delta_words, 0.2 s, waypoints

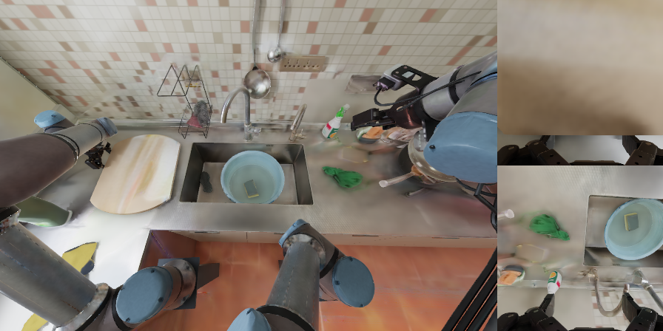R 335 351 325, -4 88 47, -100 -2 -3, 88. L -743 758 454, 0 100 0, 4 0 -100, 87. Camera 966, 0 87 49, 100 0 0

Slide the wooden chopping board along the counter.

L right 22 up 1 near 8 tipaway 0 open 1
